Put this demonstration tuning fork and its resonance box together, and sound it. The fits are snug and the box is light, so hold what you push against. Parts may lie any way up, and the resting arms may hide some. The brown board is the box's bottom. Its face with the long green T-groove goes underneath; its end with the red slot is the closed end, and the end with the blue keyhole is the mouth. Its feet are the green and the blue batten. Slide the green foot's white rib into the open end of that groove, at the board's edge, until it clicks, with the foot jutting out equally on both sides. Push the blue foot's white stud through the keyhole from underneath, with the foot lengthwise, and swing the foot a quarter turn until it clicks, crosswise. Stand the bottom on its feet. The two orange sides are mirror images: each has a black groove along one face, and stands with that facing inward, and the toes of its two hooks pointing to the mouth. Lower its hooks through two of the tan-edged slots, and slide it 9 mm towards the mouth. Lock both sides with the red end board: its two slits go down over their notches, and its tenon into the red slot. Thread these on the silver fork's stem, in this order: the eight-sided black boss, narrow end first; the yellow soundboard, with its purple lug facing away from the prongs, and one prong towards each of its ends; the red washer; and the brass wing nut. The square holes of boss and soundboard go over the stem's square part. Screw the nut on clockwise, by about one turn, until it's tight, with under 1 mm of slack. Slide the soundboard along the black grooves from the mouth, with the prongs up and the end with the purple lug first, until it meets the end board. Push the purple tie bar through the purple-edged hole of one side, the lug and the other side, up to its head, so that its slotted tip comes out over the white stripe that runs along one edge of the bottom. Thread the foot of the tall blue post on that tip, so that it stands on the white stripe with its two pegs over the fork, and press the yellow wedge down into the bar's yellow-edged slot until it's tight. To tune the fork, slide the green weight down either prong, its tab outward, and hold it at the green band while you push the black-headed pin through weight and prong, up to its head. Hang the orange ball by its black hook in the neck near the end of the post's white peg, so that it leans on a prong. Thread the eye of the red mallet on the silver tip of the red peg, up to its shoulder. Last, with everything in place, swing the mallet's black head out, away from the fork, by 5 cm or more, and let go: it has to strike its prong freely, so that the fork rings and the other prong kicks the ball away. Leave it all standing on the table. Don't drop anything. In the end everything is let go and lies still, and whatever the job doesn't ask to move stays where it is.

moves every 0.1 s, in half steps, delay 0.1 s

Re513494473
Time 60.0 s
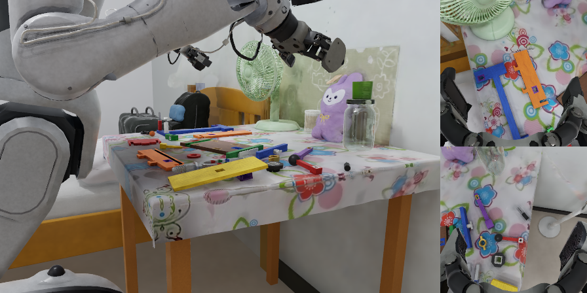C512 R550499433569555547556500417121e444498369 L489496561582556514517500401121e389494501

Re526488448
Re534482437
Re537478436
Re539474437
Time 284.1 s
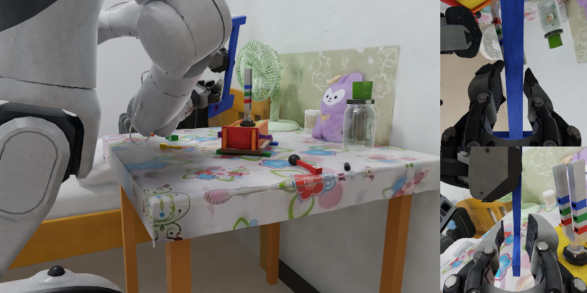C512 R497509494557475578581533451027e485485382 L504496497570562466559476577023e387462550

hold
R510496510499502502500
R521492524497502501500
R529486533497502501500
R532484537
R523486527
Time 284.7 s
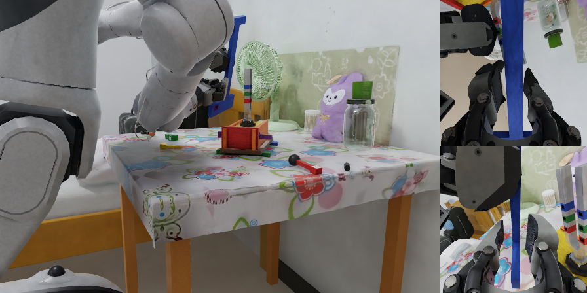C512 R501508499558477578580533450027e486485384 L504496497570562466559476577023e387462551

R514492515
R506498506500502500472
R503498502498502499472
R502498501500500500485
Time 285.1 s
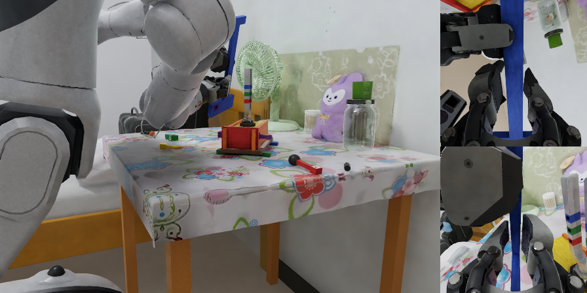C512 R503506502559477578580532449014e487484386 L504496497570562466559476577023e387462551

R503498499500500500489
R503498499500500500489
R503498499500500500489
L501502498500500500514
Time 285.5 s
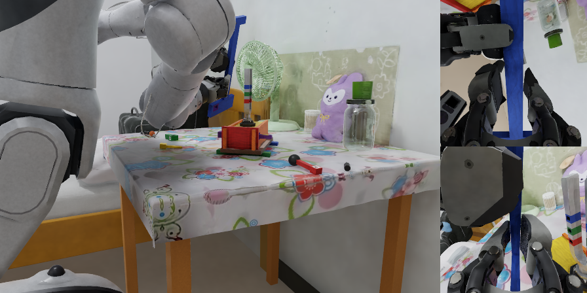C512 R503506502559477578580533449012e487484387 L504496497570562466559476577023e387462551

L501502498500500500511
L500500500500500500507
L497500501
L481488510
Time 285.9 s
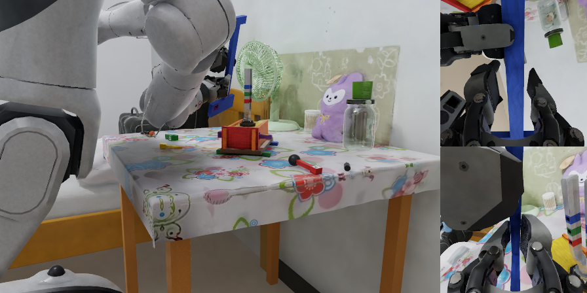C512 R503506502559477578580533449012e487484386 L504496497570562465559476577032e386461551

L466476519
R500492500 L460490537508500502468
R502486501 L459510548516502505468
R508456507504500500490 L449546556535510507481
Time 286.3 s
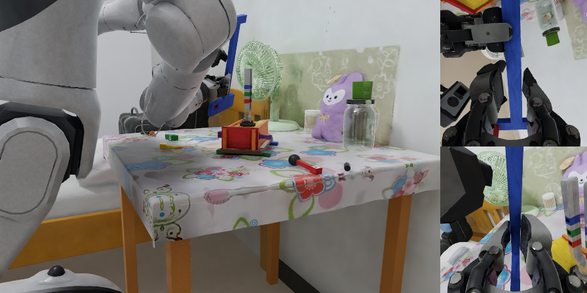C512 R503505502559477578580533449012e488483386 L498493502570564467560474576010e381455553

R514430508508498498490 L444570560554518506500
R523392513514496496490 L450590527567526504500
R529372514515496497490 L461598496573532501500
R538358515519494495490 L470592469566538497500
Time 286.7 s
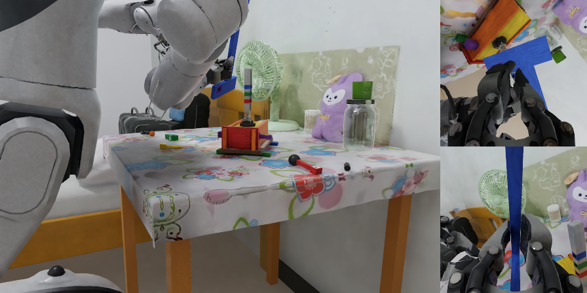C512 R506490504557472577581535453012e493479385 L489507512566575488569447548000e377451555

R545358514519492490490 L474584464561538494500
R568374507517490482490 L476580465557538489500
R584386502514488476490 L479580465555542485500
R604456479493488468490 L485582450554546483500e504544472
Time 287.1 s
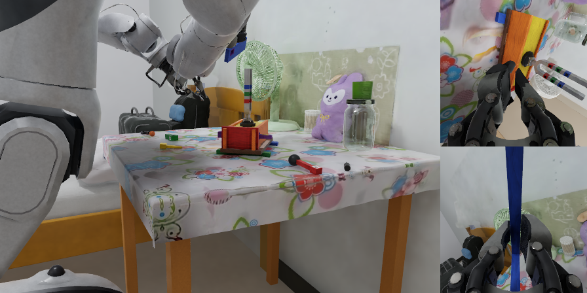C512 R513466507550460577586536463012e501471384 L486520507570571503571430505000e379458552

R613516461476488465490 L491582435553548480500e512550468
R601582445464494475490 L499574418542542483500
R580608442462498482490 L509562413534536485500
R552628447463498492490 L525544429523526488500
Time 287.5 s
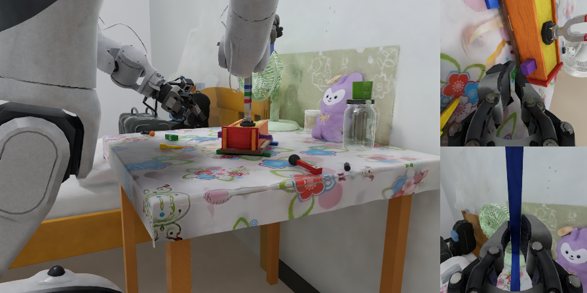C512 R534470500533465588595512469012e508458374 L486535493582557502551428452000e383468545

R543630449468498495490 L531536451513516494500
R529634454473498498490 L534526478506508497500
R526642455474500501490 L530522492
R514640460477498503490 L516514500
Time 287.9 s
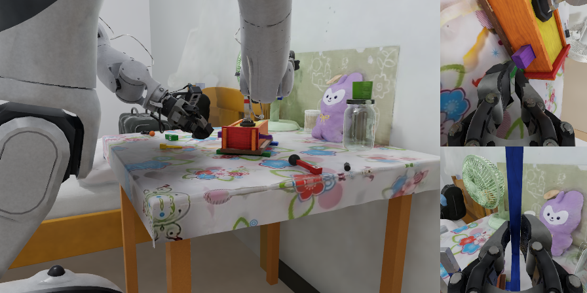C512 R541492492530481593595503470012e507458370 L492541484585553497542430442000e390475540

R508632466480498502490 L505504499e498508492
R501608475486500501490 L500502500
R497586482490500501490
R479550497495498501490
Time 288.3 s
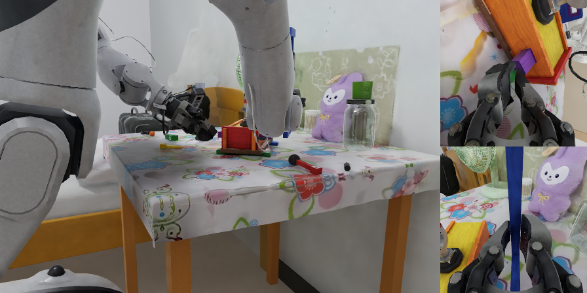C512 R544519484530496595595500470012e504464373 L494543484585553497542431441000e391476539

R466526506
R470508508
R478504506
R491500504
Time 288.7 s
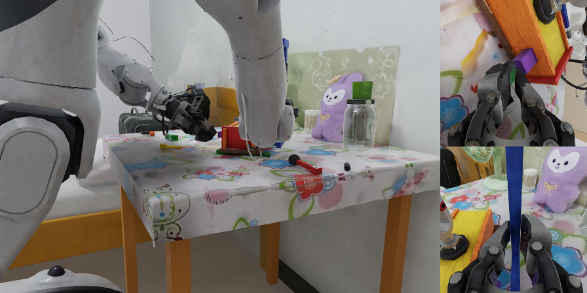C512 R540524484529498596596500471012e503467374 L494543484585553498542431441000e391476539

R495502501
hold
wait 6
R498500499 L505500499
R497502498 L509502496
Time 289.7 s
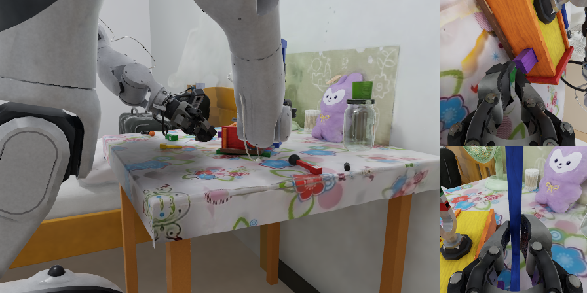C512 R539524484529497596596500471012e503467374 L494543484585553497542431441000e391476539

R495502497499498502490 L512502495
R496504495 L515502497
R498502496 L510500499
R497500498 L504500500
